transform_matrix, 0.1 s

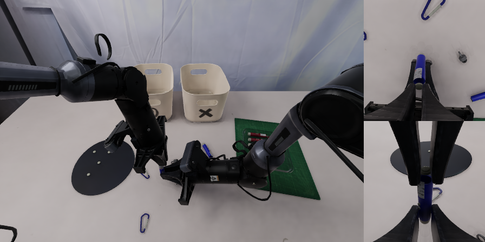R 255 42 54, 21 91 -37, 97 -23 -2, 12. L 259 52 114, -7 -25 -97, 98 -22 -1, 7. Camera -9 1 493, 74 -1 -68, -1 -100 0
right matrix: 0.101 0.973 0.208 0.255 0.357 -0.231 0.905 0.042 0.929 -0.017 -0.370 0.054; gripper: 0.012
left matrix: 0.205 0.976 -0.067 0.259 0.944 -0.216 -0.250 0.052 -0.259 -0.012 -0.966 0.114; gripper: 0.007

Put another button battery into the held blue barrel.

right matrix: 0.101 0.973 0.208 0.255 0.355 -0.231 0.906 0.042 0.929 -0.018 -0.369 0.055; gripper: 0.000
left matrix: 0.210 0.975 -0.068 0.259 0.940 -0.221 -0.260 0.052 -0.268 -0.009 -0.963 0.108; gripper: 0.000
